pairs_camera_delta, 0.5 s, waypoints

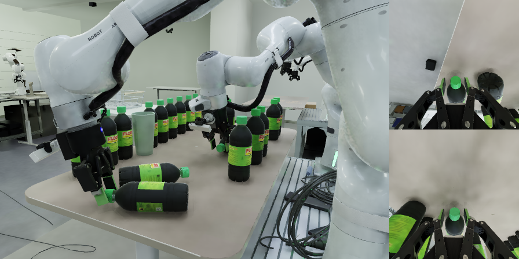R 96 66 985, 15 90 41, -82 -12 56, 57. L -202 148 604, 25 95 20, 3 -22 98, 56. Camera 315, 1 -98 -22

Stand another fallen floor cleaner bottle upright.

R: position x=+0 y=+9 z=+4 rotation rx=+0.1 ry=-0.2 rz=+0.3 grip=-56 | L: position x=+1 y=+10 z=+3 grip=-56
